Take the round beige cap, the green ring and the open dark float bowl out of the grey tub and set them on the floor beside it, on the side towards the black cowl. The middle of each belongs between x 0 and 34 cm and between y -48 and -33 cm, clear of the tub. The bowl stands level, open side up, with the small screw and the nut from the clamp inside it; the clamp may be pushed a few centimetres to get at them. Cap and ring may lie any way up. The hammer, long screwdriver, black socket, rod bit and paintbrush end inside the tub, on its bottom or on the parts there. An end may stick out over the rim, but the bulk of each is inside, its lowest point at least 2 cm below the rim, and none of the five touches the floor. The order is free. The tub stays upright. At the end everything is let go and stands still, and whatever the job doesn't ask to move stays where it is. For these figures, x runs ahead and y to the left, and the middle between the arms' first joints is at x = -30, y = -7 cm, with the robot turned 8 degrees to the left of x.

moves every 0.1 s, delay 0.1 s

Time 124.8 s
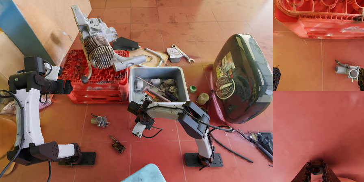C557 R510736331498600501414498551015 L406661355503588548600497498094

R516434517520510534490
R538447521517515528490
R554459523513518521490
R563469525510521516490
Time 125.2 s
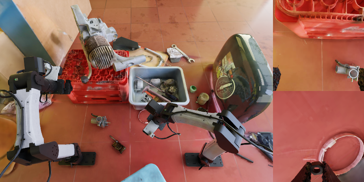C557 R524722332478596517424472558015 L406661355503588548600497498094

R567475524508522514490
R567481522507522513490
R568484520506521513490
R568486519506519511490
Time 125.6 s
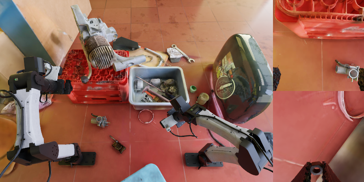C557 R550718338477592530448462576015 L406661355503588548600497498094

R569487519506518510490
R569488518506517507490
R569489517506516506490
R568491517504514504490
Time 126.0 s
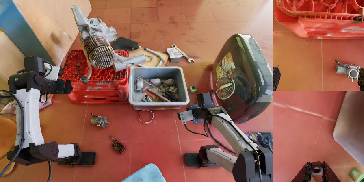C557 R578717345482590540477457587015 L406661355503588548600497498094

R568493517502513504490
R550496518494508505490
R534492522489505506490
R508491523483500507490
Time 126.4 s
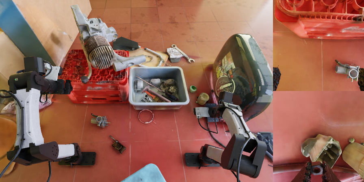C557 R601720347489593535499464593015 L406661355503588548600497498094

R491494518478498509490
R486499511481498507490
R486504507485498506490
R490500500492499503490
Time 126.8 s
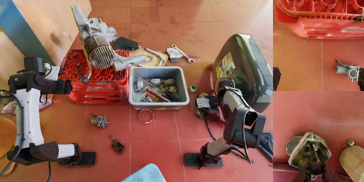C557 R602723355481597516499484599015 L406661355503588548600497498094

R495494500497500502490
R496489502
R497488503
R497488503
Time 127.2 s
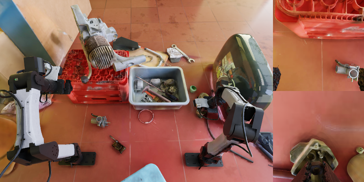C557 R601725354479597510499490599015 L406661355503588548600497498094

R497488503
R497489504
R497491503
R498493502
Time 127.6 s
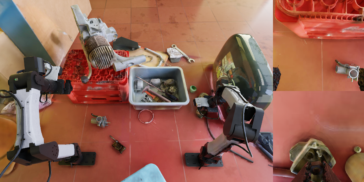C557 R601723355479597510499490599015 L406661355503588548600497498094

R498495501
R499496501
R499497502
R499499501
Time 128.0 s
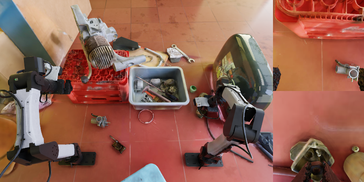C557 R600722355479597510499489599015 L406661355503588548600497498094

hold
hold
R500504503
R500509504
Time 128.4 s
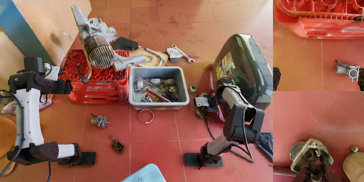C557 R600722355479597511499489599015 L406661355503588548600497498094

R501511504
R501514503
R500514502
R500514500
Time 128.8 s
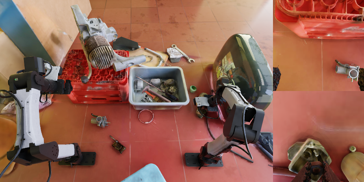C557 R600722356479597512499487599016 L406661355503588548600497498094

R500514498
R499514497
R499514497497500500514
R499514497497500500506
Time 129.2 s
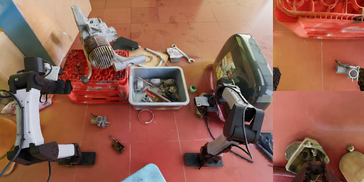C557 R600722356479597513499487599016 L406661355503588548600497498094

R500512497
R501509498
R501505499
R501502500
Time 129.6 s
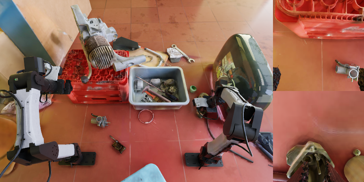C557 R600725355479597511499489599021 L406661355503588548600497498094

hold
R500492495498500500500
R499482492496500501500
R499463491499500501508
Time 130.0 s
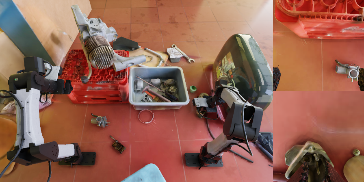C557 R600725355479597511499489599021 L406661355503588548600497498094

R499443493502501500508
R499431491509501499523
R499426486514502498519
R499440483512502499513
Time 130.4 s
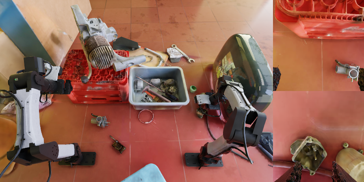C557 R600712355480597515499484599042 L406661355503588548600497498094

R499453486508501500500
R501470491504501501500
R501481494
R501485495
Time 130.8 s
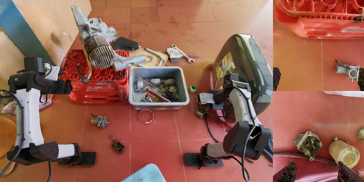C557 R599702352481596522500477597049 L406661355503588548600497498094

R501485497
R501485498503500500500
R502485499503500500500
R501486499503500500500
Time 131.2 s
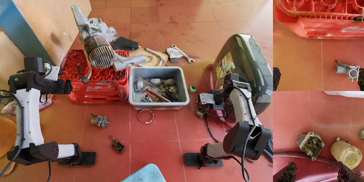C557 R599701351481596522500478598049 L406661355503588548600497498094

R501490499
R500496499
hold
hold
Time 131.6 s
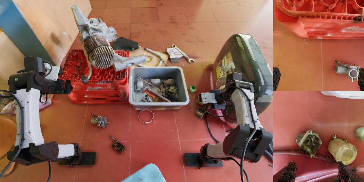C557 R599698351481595524501476597049 L406661355503588548600497498094

hold
hold
hold
hold
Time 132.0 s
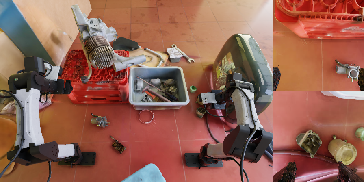C557 R599698351481595524500476597049 L406661355503588548600497498094

hold
hold
hold
hold
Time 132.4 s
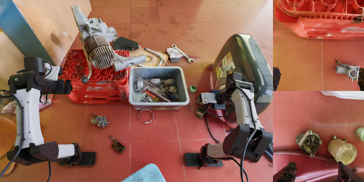C557 R599698351481595524500476597049 L406661355503588548600497498094

hold
hold
hold
hold
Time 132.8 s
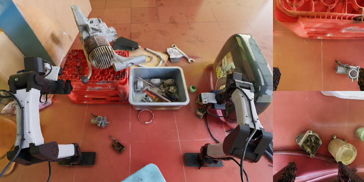C557 R599698351481595524500476597049 L406661355503588548600497498094

done
